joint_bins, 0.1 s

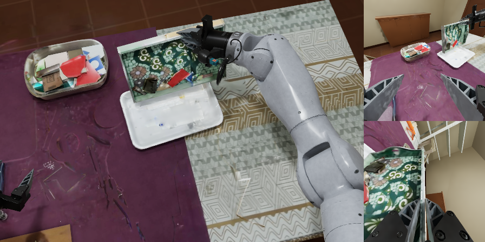R joints -36 -73 47 -39 -32 -39 21, 671 -27 225, 56 77 -29, 40 5 91, 9. L joints 138 -44 -134 -113 -39 26 -36, 362 400 216, 78 -30 -55, -38 -93 -3, 78. Camera 139 41 1005, 35 -5 -94, -13 -99 0

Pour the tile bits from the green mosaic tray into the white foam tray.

129 127 127 130 128 127 127 0 128 128 128 128 128 128 128 255
